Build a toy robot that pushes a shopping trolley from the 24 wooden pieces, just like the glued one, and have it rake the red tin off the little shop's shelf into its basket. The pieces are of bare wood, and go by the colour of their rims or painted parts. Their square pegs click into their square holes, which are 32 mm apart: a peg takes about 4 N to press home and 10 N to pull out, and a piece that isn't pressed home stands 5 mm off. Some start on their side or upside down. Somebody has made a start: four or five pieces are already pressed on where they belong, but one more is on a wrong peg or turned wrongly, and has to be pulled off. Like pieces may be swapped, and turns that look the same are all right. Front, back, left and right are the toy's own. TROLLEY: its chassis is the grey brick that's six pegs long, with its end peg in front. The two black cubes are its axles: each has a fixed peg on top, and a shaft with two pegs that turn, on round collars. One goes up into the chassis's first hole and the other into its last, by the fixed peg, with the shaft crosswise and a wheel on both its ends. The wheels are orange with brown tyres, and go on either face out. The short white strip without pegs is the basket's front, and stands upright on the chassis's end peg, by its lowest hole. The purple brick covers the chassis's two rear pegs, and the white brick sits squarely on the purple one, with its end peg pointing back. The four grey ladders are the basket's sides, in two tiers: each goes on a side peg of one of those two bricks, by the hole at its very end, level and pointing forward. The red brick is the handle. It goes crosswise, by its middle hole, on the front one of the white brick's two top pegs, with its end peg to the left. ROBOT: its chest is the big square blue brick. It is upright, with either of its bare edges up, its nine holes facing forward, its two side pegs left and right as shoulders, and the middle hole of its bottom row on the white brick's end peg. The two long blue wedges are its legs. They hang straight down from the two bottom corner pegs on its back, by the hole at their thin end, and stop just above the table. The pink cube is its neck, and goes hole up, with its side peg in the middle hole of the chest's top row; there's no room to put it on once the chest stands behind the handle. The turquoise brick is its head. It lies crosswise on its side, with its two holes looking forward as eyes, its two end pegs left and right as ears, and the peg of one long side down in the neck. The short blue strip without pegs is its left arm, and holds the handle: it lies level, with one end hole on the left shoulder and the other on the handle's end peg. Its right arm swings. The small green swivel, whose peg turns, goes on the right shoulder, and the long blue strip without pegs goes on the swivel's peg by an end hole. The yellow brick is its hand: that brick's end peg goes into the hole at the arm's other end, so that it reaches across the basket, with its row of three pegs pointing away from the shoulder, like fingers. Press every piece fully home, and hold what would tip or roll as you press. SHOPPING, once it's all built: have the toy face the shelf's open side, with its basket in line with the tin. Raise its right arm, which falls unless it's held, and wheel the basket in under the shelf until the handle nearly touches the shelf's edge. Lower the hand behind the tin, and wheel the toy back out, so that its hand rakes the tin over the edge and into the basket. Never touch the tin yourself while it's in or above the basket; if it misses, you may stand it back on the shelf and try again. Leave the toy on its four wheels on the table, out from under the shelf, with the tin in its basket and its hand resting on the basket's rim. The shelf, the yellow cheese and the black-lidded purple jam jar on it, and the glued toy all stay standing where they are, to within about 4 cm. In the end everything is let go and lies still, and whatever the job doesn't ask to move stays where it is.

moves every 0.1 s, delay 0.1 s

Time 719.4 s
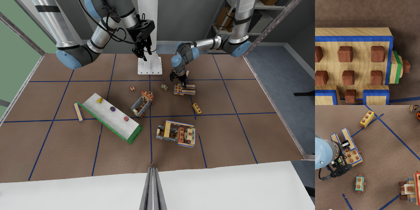C565 R492605380536593495448516416054 L579689387548587493513500599031

L500504499
L500504499
L500503499
L500502499
L500501499500501500514
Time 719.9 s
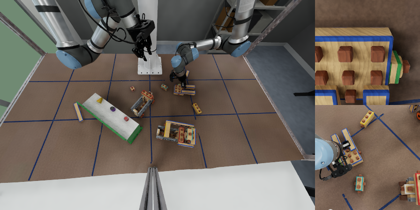C565 R492605380536593495448516416054 L578690387548587493513500599031

L500500499500501500511
L500500499500501500511
L500499499500500500511
L500499499500500500508
hold
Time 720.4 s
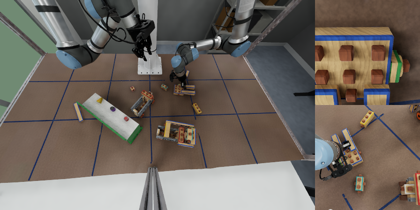C565 R492605380536593495448516416054 L578690387548587493514500599042

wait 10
L497495501
L495490501
L493486501
L491483501
L490481501
L490479501
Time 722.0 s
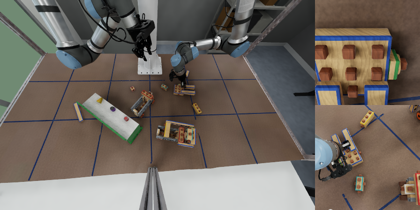C565 R492605380536593495448516416054 L577686387548587493514500599042

L490478501
L490478501
R504502500501501500534 L497479500
R508504500501503501534 L504480500
R512507500502504501534 L510481499
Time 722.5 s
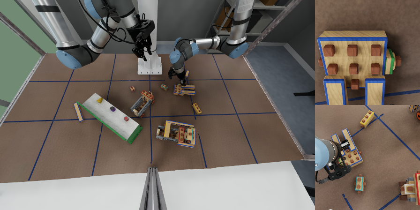C565 R492606380535593495447516417054 L574680388548587493514500599042

R515508501502504501534 L514482498
R516509502502504501527 L517483498
R517509502502504501513 L518483498
R517508502502504501500 L517484498
R518509502502505501500 L519486498
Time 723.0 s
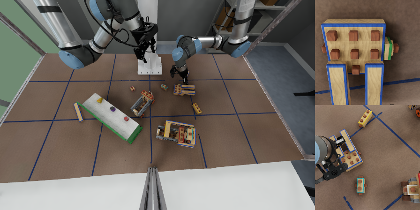C565 R496608380534594496443517419088 L578675387548587493514500599042

R519509502502506502500 L521489497
R520510502503507502500 L522491497
R520510502503507502500 L524492497
R520511502503508502500 L524493497
R520511502503508502500 L524493497
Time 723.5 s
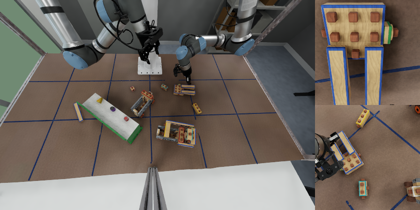C565 R502611380532595496438518424088 L585671386548587493514500599042

R520511502503508502500 L524493497
R517508501503506502500 L519494497
R517508501503506502500 L520495497
R516508501503506502500 L520495497
R516508502502507502500 L522496497
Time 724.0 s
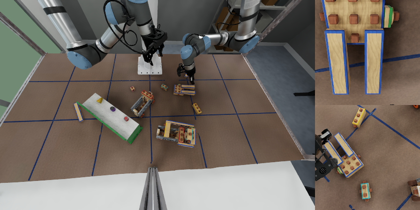C565 R507614380530595497432519429088 L591670385548587493514500599042

R517509502502507502500 L523496497
R517509502503508502500 L524496497
R517509502503508502500 L524495497
R517509502503508502500 L525495497
R514507502502506502500 L520496497
